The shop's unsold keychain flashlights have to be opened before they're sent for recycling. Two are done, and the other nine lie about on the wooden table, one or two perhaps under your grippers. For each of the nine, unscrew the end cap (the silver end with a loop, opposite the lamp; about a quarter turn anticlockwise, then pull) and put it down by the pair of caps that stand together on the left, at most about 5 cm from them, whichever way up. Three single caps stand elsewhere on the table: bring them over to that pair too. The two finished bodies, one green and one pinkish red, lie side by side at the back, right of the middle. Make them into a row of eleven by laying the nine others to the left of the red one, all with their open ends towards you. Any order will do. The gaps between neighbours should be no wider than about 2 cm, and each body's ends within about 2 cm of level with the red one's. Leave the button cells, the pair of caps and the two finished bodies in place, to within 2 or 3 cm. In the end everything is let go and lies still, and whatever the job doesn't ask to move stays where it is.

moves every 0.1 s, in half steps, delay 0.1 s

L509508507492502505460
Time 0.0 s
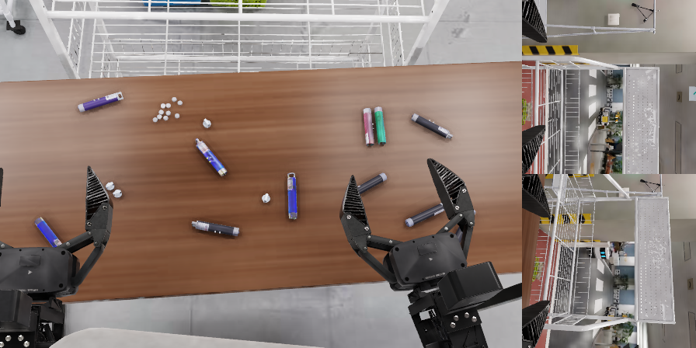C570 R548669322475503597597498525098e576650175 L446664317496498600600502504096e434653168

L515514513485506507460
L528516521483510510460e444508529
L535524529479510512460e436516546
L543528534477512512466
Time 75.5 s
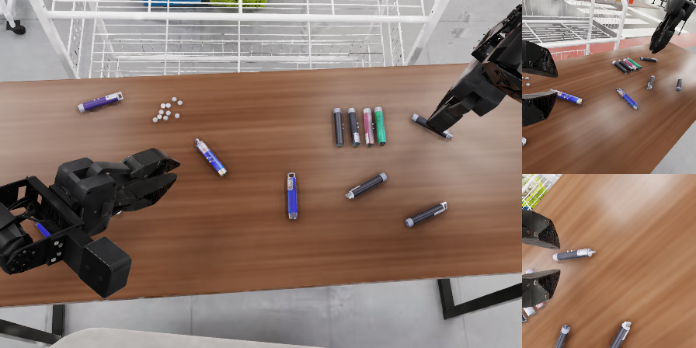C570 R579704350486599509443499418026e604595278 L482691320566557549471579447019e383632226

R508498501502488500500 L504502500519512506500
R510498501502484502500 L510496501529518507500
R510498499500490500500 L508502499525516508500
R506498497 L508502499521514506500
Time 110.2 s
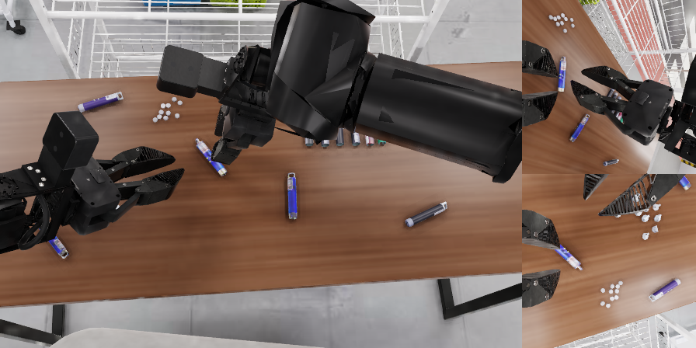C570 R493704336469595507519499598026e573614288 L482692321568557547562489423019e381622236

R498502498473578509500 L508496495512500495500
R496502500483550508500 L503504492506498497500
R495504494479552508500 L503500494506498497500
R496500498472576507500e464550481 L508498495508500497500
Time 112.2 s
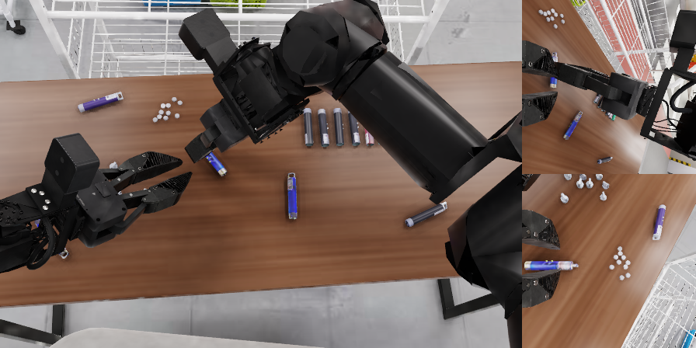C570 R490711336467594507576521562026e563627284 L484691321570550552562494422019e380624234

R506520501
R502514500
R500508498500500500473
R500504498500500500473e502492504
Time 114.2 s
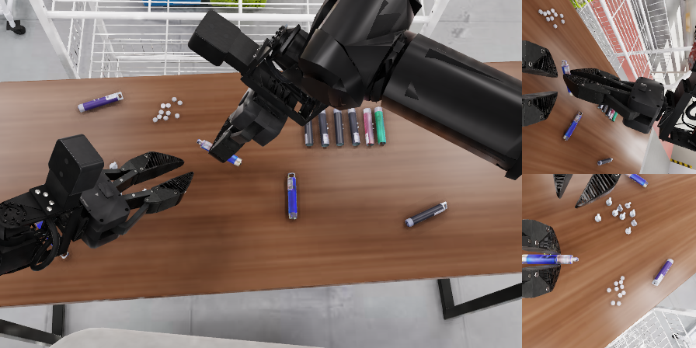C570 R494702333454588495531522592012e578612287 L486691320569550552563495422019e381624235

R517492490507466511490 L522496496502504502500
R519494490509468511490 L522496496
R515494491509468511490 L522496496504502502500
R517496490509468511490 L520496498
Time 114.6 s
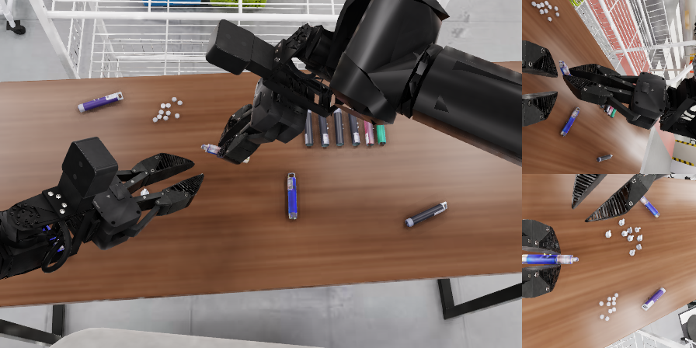C570 R496700331447584488505518598012e584611286 L489690320569551552562497421019e382626236

R515494493511470513490 L522496498502504500500
R517496492511470515490 L522496500502504502500
R517498490509470515490 L520500500
R521500490509472513490 L522500500504502502500
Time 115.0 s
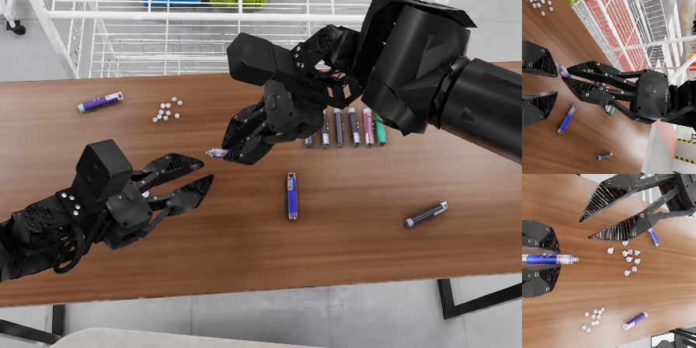C570 R498698329441579482480508598012e589611284 L493690320569551552561499421019e383627238

R519498492511472515490 L520502502
R517498492511474515490 L518502504502504500500
R514504497507486507490 L511502505
R514502497507484509490 L509504505502500502500
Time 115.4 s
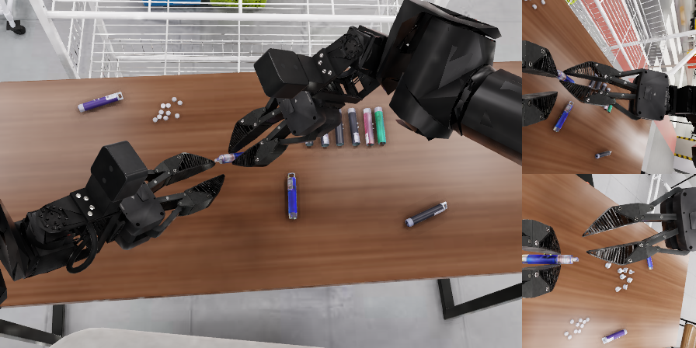C570 R501697328437575477464498593012e591614282 L495690320569550552560500420019e385629239

R511496493511474515490 L513506507
R510502499507486507490 L511504505
R508500499505490508490 L507504505
R508496495509484511490 L507506507
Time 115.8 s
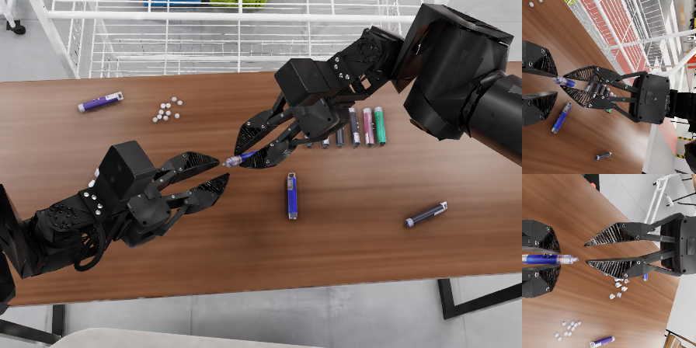C570 R503696327434570473450487586012e590616281 L497692321569550552560501420019e386630240

R508502497507490505490 L507504505
R502504500 L504502502
hold
hold
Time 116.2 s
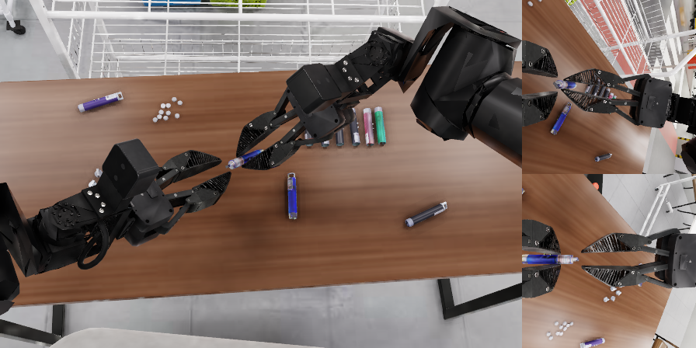C570 R503696327434569472449485584012e590617281 L498692322569550552560501420019e387630241

hold
hold
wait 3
L502502502
L504504504498500498500
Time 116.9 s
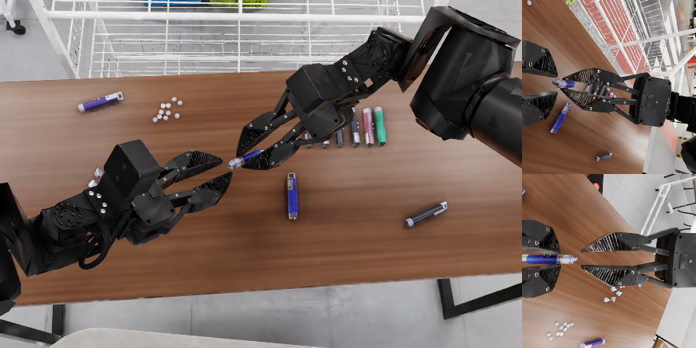C570 R503696327434570472448485584012e590617281 L498692322569550552560501420019e387630241

L504504504496498496500
L504502504
L507502505
L507502505
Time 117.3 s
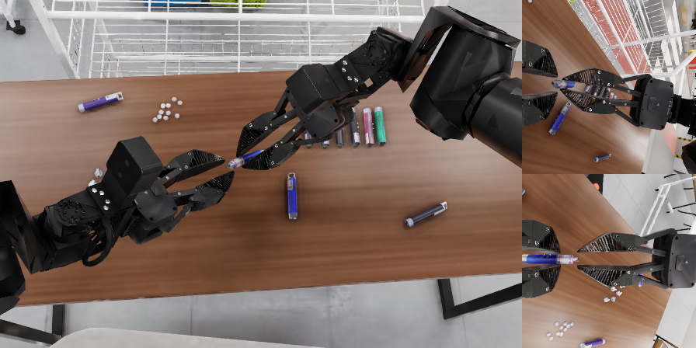C570 R503696327434570472448485584012e590617281 L499693323569550552560499420019e388631242

L504500504500498498480
L502500502500500498480
L502500500500500500488
hold
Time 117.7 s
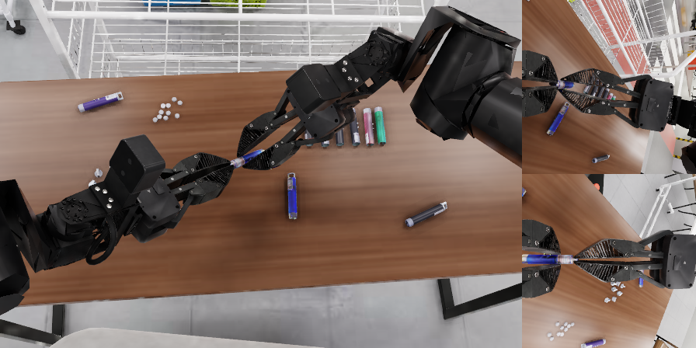C570 R504696327434570472448485584012e590617281 L500693323569550552560499420003e389632242

hold
hold
L500498500468476475497
L500498500435454450497
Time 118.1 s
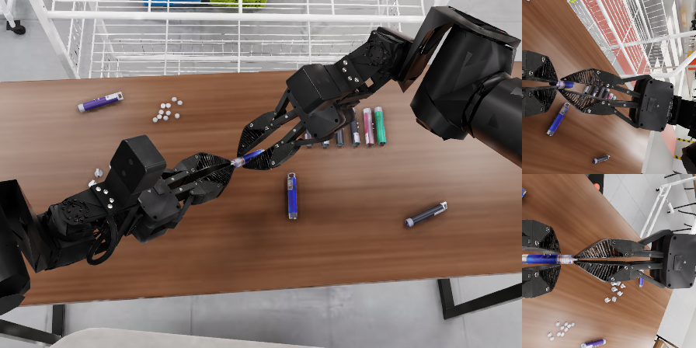C570 R503696327434570472448485584012e590617281 L499693323569551552566486426003e389633241

L500500500427448445497
L500500500427446445498
L502500500427446445498
L502500500427446445498
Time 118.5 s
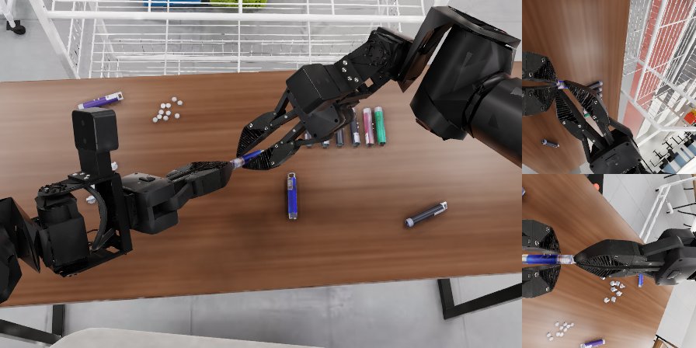C570 R503696327434570472448485584012e590617281 L499693323569551552567428481002e391638237

L502500500428446442498
R500500500 L502500500428446442498
R502500500 L502498500427446445498
R502500500 L502498500427446445498
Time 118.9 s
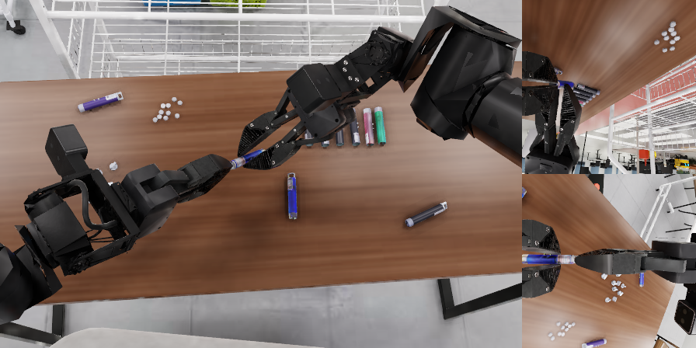C570 R504697327434570472448485584012e590617281 L499694323569551552526416547002e393643231

R502502502 L500496496459470468499
R502502502 L497494494491494493499
R511508511 L485488489
R522514518 L476486482
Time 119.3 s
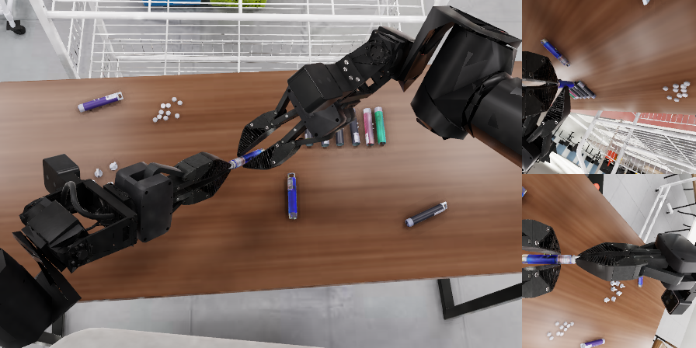C570 R504697328434569472448484584012e589618281 L498692322570550551508424564001e394645227

R528516521507494493490 L456498484503502508499
R526514522515488489490 L446506483505506514499
R524510524521484486490 L439514488508510519499e459452496
R526510524525480484490 L437518488508512523499e462452502
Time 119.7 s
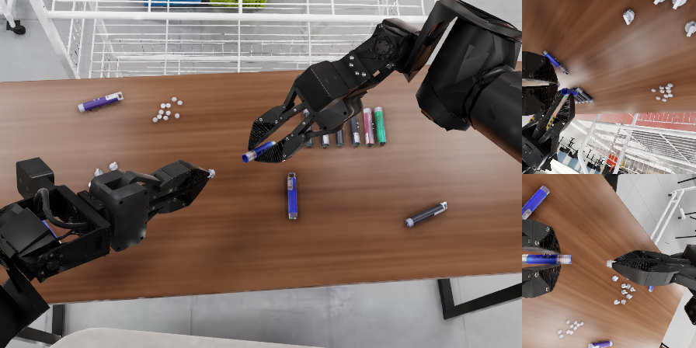C570 R509700332440576474440480578012e586617283 L488693318567555550517423561001e387639224

R526508526524478482490 L437520492508514525499
R525508526524478482490 L439522490508514523499
R525508526522476482490 L437522492506514524499
R526508524520476482490 L435524490506514524499
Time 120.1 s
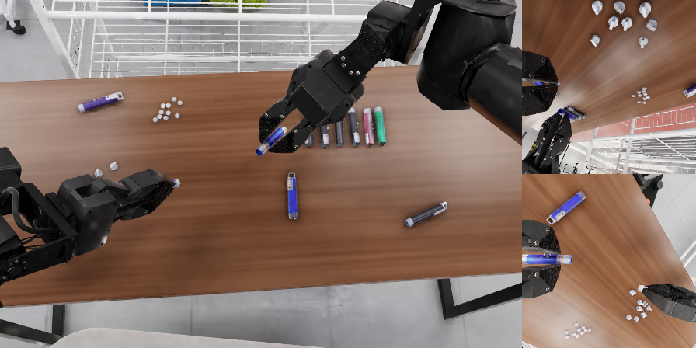C570 R514701336455587479425476562012e582614286 L476698316562563546537424554001e381631224

R526508526520476480490 L435522494508516523499
R526510526520474480490 L435524492506516524499
R523510526518474480490 L441520493504516522499
R526512526518474478490 L447520493504516522499
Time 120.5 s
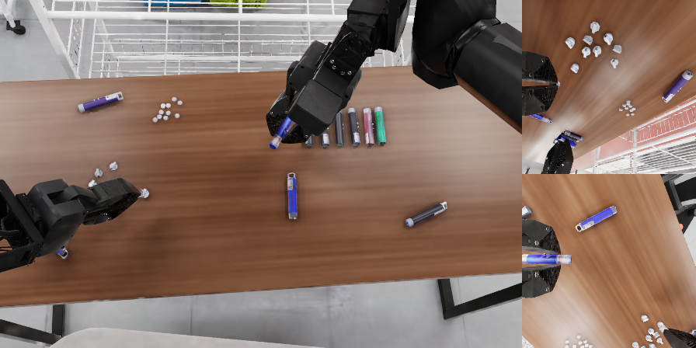C570 R518704341471595485412480542012e577611288 L464702314557571541556430544001e378625224

R524512524518474478490 L453518496506516522499
R522512520516474478490 L459516496504518522499
R518512516512472479490 L468514497504518522499
R515514515512472477490 L472512501504518522499
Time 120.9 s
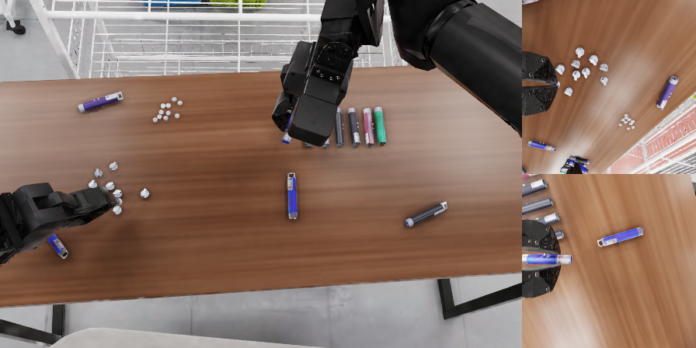C570 R522707344488599491403490521012e569608291 L456706312550579537572439533001e377623226

R513514515512474477490 L478514498504518520499
R511514509510472477490 L482512502504518518499
R509514507508476479490 L486514499502520518499
R504512504506480481490 L492512501502520518499
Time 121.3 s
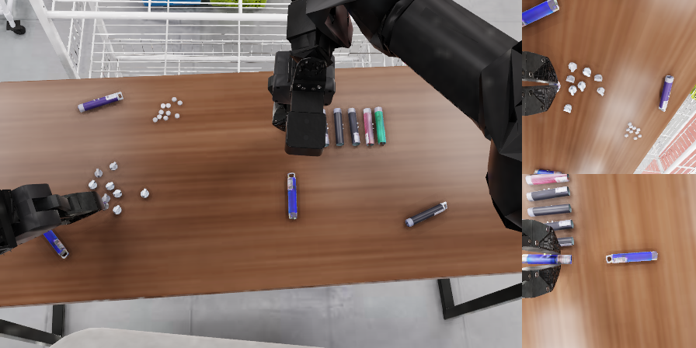C570 R524710345507600498400507499012e560608292 L452709312542585531585451519001e378623229

R506508503505488487490 L496508502501512510499
R504508504 L498508502501510508499
R509510505 L496512500501512512499
R506506503 L502512502501508506499
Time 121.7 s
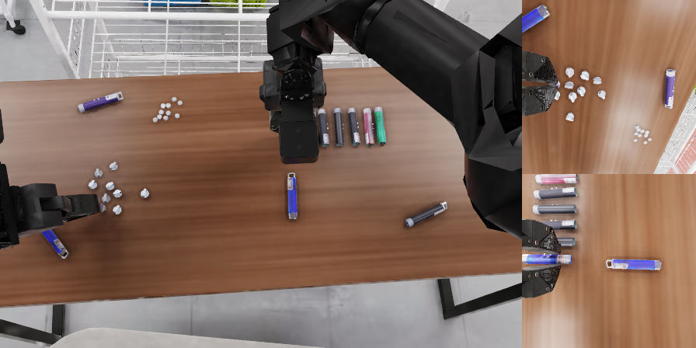C570 R523711346510600500401510496012e557608292 L451711312538588528590458512001e380624232

R506504501 L500512502
R506502503500502500514 L498508500500500500514
R506502501500502500506 L500502500500500500513
R506502501 L502500498500500500510
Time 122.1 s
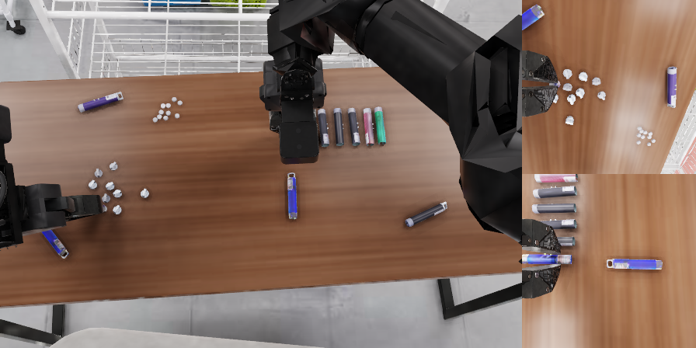C570 R524712346510600500401509496018e556608292 L451712312538588528590458511010e381625233

R506502501
R506500501
R506500501
R506500503
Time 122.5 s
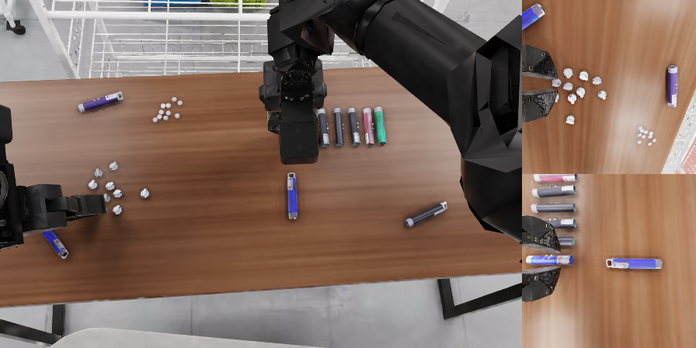C570 R523712346509600500401509496018e556608292 L451712312538588528590458510013e381625233

R506500503
R506500503
R504502502
R504502502
R504502502
R504502502
R504500502
R504500502
R504500502
R504500502
R504500502
R504500502
R504500502
hold
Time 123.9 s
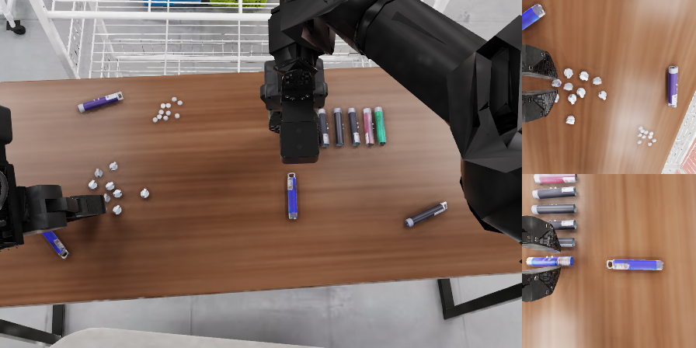C570 R524712346510600500401510497018e556608292 L451713312538588528590458511013e380625233

hold
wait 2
R500484500 L496486498
R498470500 L494472497
R510460495500488502509 L500464500508508501500
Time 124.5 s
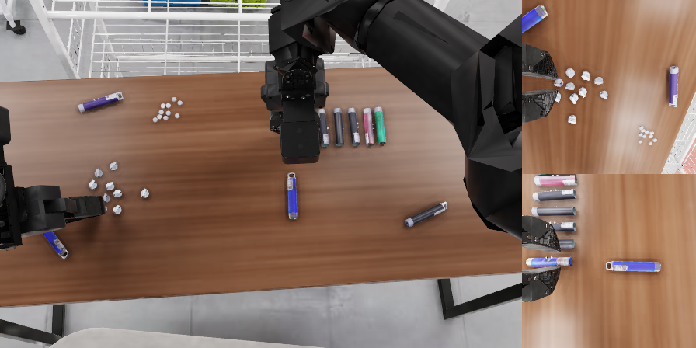C570 R524709346511599500401511496018e559606292 L450710311538588528590458511013e380623232

R521460486498478504509 L508462503514518501500
R534470481496470504507 L518468504516526501506
R540482476496464504500 L521474508520530502506
R544492472496464504500 L527478508522532502505
